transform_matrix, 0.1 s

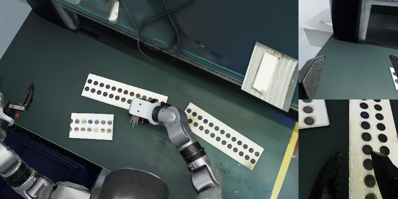R 277 92 15, 13 78 -61, 99 -5 14, 36. L 238 392 182, 96 5 -26, 6 -100 1, 82. Camera 101 -6 959, 22 5 -97, 24 -97 0
right matrix: -0.073 0.989 0.128 0.277 0.625 -0.055 0.779 0.092 0.778 0.137 -0.614 0.015; gripper: 0.036
left matrix: 0.257 0.057 0.965 0.238 0.027 -0.998 0.052 0.392 0.966 0.012 -0.258 0.182; gripper: 0.082

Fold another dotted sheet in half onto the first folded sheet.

right matrix: -0.073 0.989 0.130 0.278 0.624 -0.057 0.779 0.093 0.778 0.138 -0.613 0.002
left matrix: 0.255 0.056 0.965 0.238 0.026 -0.998 0.051 0.392 0.967 0.012 -0.256 0.182
